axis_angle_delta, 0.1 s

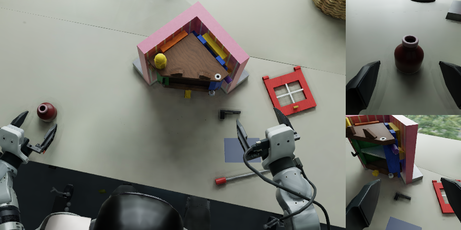R 304 -169 170, 84 46 -28, 48 -88 1, 79. L 228 341 31, 94 -20 -27, -21 -98 1, 79. Camera 77 -32 936, 25 5 -97, 20 -98 0

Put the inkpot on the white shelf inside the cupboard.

right position: 0.0 0.0 0.0; rotation: 0.94 0.01 -0.33 0.1; gripper: 8.0
left position: 0.9 -0.2 -0.4; rotation: 0.20 0.65 0.74 0.5; gripper: 8.0
